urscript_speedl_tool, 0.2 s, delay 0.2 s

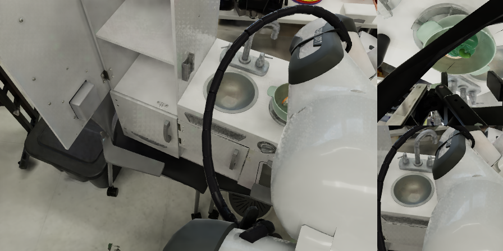R 285 630 480, -17 86 48, -94 0 -33, 56. Camera 1034, 0 86 52, 100 0 0

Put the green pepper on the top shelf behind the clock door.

speedl(in_tool([0.036, -0.006, 0.074, 0.00, 0.00, 0.00]), a=5)
rq_move(94)
